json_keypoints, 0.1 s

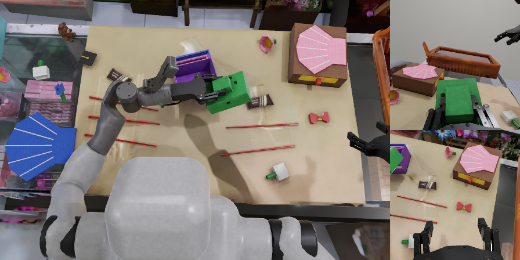R 254 -443 270, 74 29 -60, 35 -94 -2, 72. L 405 -102 189, 14 -99 5, -97 -13 20, 38. Camera 2 -45 1040, 31 1 -95, 2 -100 -1
{"right": {"points": [164.8, -478.4, 341.8, 237.7, -399.9, 270.7, 270.1, -486.4, 268.5]}, "left": {"points": [387.8, 16.4, 182.7, 376.3, -105.9, 194.8, 432.7, -98.6, 183.0]}}

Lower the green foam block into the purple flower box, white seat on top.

{"left": {"points": [380.0, 2.6, 203.2, 376.0, -116.3, 230.8, 419.4, -111.6, 220.7]}}
